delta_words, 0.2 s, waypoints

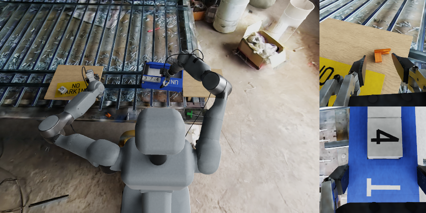R 37 1048 831, -45 89 3, 11 2 99, 86. L -497 1048 894, -40 53 75, 88 0 47, 43. Camera 1206, 2 86 51, 100 -3 0

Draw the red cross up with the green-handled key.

R left 14 down 5 away 5 tipaway 1 ccw 6 close 41 L right 0 tipaway 0 open 1
